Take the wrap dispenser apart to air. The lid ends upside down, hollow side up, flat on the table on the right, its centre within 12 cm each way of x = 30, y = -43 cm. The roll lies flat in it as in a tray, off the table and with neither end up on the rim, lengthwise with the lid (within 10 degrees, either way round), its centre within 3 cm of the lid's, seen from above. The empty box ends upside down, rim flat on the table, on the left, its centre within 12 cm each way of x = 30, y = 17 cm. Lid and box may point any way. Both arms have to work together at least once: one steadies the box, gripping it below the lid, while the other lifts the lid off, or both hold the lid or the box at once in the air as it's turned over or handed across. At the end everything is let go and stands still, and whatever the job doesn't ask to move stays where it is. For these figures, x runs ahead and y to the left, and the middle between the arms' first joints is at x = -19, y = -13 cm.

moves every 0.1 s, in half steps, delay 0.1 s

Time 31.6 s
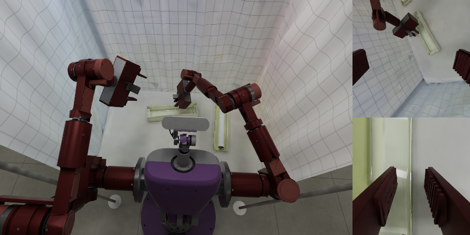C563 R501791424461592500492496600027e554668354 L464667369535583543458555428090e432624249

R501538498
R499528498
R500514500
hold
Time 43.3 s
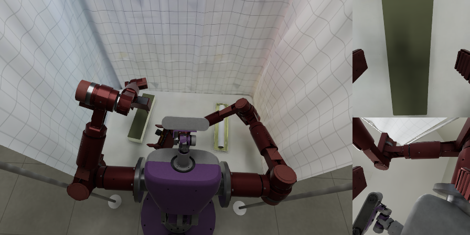C563 R474713336444422472459555428091e587719376 L446775404504599513597499477093e455634333

done
